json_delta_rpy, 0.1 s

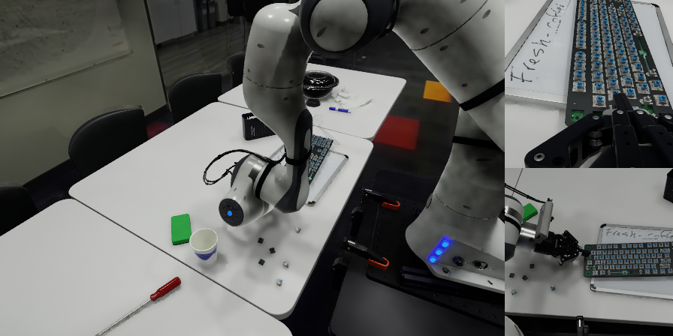R 438 -99 56, 1 -89 -46, -100 -5 6, 2. Camera 154 567 689, 41 -68 -60, -87 -50 -2

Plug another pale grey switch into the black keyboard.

{"arm": {"grip": 0.00}}
